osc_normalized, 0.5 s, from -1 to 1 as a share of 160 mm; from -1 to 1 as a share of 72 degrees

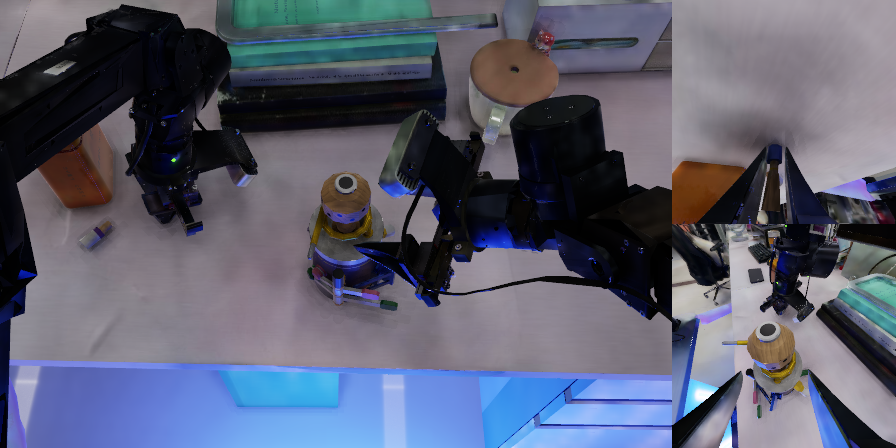R 304 -35 144, 28 81 -51, 94 -35 -3, 70. L 389 211 14, -10 23 -97, -90 -44 -1, 14. Camera 6 3 682, 48 1 -88, 0 -100 -1

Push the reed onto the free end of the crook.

[0.022, 0.062, -0.037, -0.007, 0.000, 0.001, -0.60, -0.033, -0.012, 0.152, 0.001, -0.002, 0.005, 0.83]
